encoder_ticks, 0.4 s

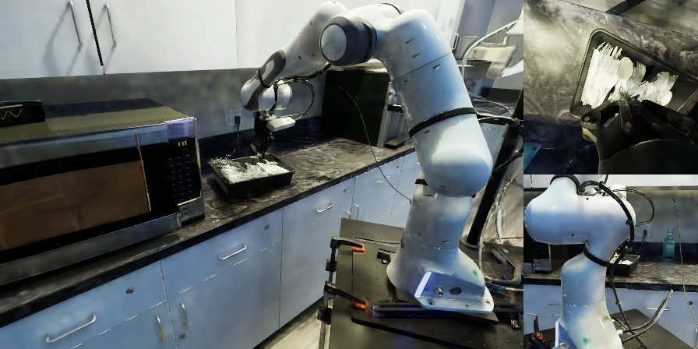R joints -16 31 -24 -100 17 131 -25, 539 -405 110, 6 0 -100, 41 91 2, 7. Camera 230 618 511, 26 -87 -41, -96 -29 0
1862,2400,1775,907,2246,3538,1765,7

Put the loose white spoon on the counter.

1872,2384,1767,889,2235,3541,1769,0
